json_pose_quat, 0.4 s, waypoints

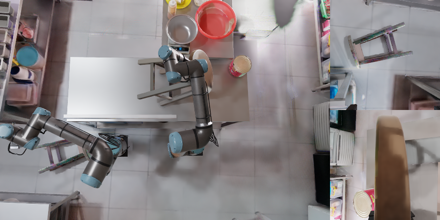R 483 -239 1311, 0 -60 -80, -1 80 -60, 34. L 81 808 1217, -1 20 -98, 0 98 20, 88. Camera 3 -3 2736, 15 -4 -99, -1 -100 4
{"right": {"position": [0.483, -0.239, 1.311], "rotation": [0.003, 0.003, -0.948, 0.318], "gripper": 0.034}, "left": {"position": [0.081, 0.808, 1.217], "rotation": [0.004, 0.001, -0.995, -0.099], "gripper": 0.088}}

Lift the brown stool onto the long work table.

{"right": {"position": [0.483, -0.387, 1.233], "rotation": [0.000, 0.001, -0.983, 0.186], "gripper": 0.000}, "left": {"position": [0.081, 0.809, 1.217]}}
